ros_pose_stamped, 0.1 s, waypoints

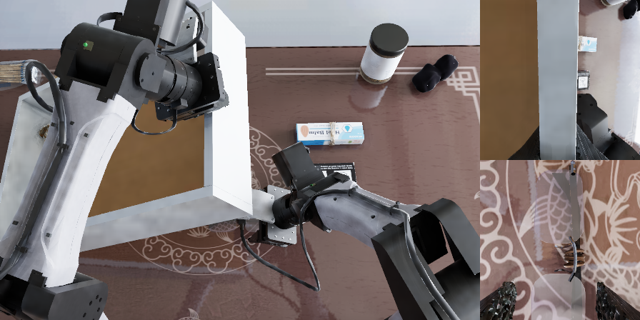R 244 -21 18, 3 56 -83, 100 -7 -1, 56. L 354 26 307, 29 -47 -83, -3 -87 49, 15. Camera -4 -1 860, 42 0 -91, -5 -100 -2
right_pose: {position: {x: 0.2441, y: -0.0212, z: 0.0182}, orientation: {x: -0.700, y: -0.650, z: -0.213, w: 0.206}}
right_gripper: {position: 0.0559}
left_pose: {position: {x: 0.3539, y: 0.0264, z: 0.3065}, orientation: {x: 0.957, y: 0.023, z: 0.144, w: 0.251}}
left_gripper: {position: 0.0146}

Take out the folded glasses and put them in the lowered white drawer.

right_pose: {position: {x: 0.2445, y: -0.0218, z: 0.0178}, orientation: {x: -0.699, y: -0.651, z: -0.214, w: 0.205}}
right_gripper: {position: 0.0448}
left_pose: {position: {x: 0.3580, y: 0.0247, z: 0.3101}, orientation: {x: 0.955, y: 0.023, z: 0.151, w: 0.255}}
left_gripper: {position: 0.0000}
